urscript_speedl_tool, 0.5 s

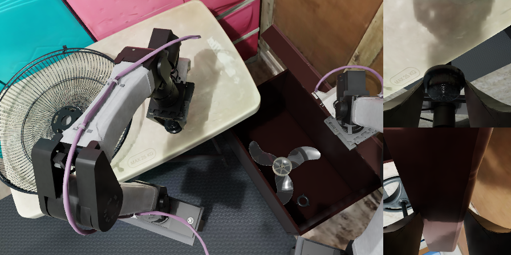R 336 814 258, 37 92 15, 80 -40 44, 48. L -163 661 281, 2 100 10, 98 0 -22, 51. Camera 1473, -16 92 36, 99 17 0

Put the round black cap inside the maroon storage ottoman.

speedl(in_tool([0.000, 0.000, 0.000, 0.00, 0.00, 0.00]), a=5) # right
rq_move(130) # right
speedl(in_tool([-0.003, 0.008, 0.002, -0.02, 0.00, 0.04]), a=5) # left
rq_move(228) # left
